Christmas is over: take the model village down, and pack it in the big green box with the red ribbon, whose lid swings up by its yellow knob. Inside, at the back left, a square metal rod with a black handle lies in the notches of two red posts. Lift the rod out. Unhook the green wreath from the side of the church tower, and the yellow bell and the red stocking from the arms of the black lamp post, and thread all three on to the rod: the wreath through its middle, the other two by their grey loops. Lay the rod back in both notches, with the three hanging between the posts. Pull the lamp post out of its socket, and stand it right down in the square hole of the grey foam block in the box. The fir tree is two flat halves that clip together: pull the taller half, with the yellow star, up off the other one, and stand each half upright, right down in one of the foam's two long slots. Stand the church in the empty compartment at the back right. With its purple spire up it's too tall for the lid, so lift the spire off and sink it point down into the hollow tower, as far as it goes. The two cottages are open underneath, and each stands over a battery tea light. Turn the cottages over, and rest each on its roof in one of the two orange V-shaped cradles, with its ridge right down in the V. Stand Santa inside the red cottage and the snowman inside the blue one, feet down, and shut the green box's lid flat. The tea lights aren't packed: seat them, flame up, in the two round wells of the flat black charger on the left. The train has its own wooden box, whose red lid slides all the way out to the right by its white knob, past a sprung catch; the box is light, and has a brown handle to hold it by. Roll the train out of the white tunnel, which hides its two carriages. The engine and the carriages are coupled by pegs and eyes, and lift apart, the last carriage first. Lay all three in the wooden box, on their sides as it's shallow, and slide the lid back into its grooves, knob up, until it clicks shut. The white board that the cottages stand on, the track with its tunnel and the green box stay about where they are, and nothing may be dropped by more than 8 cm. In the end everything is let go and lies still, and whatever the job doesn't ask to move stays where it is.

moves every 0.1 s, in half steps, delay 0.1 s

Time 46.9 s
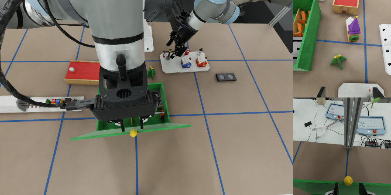C565 R495584268508590458402500480032 L537636382459591495486500599087

R466486539500440498500
R467494535498436498500
R467500535498436498500
R467502535498436498500
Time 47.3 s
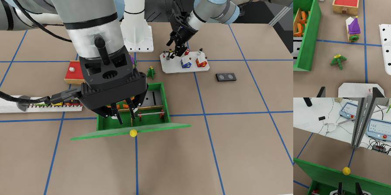C565 R492582272519590461410501457030 L537636382459591495486500599087

R470510533498438498500
R471518533498438500500
R479520527498450500500
R483526525498456500500
